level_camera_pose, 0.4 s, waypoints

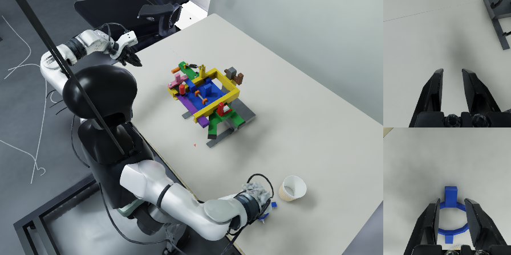R 177 801 182, 5 100 2, -15 -1 99, 29. L -205 662 710, 63 75 19, 36 -6 -93, 24. Camera 824, 0 85 52, 100 0 0
R544700296505600502485499599029 L449666427563575519536494407024

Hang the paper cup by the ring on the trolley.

R545702296506600501485500599025 L449666427563575519536494407025
